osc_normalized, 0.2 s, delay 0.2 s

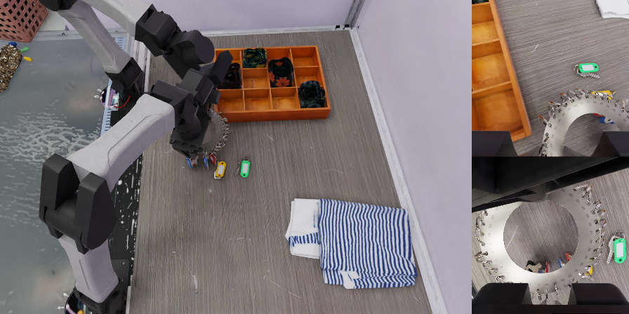R 202 21 98, 9 21 -97, 93 -38 0, 10. L 241 162 98, 48 -29 -83, -35 -93 12, 27. Camera 291 -361 832, 3 45 -89, 100 -7 0

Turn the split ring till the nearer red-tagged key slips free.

[0.005, 0.001, 0.001, 0.000, 0.000, 0.000, 0.69, 0.000, 0.000, 0.000, 0.000, 0.000, 0.000, 1.00]
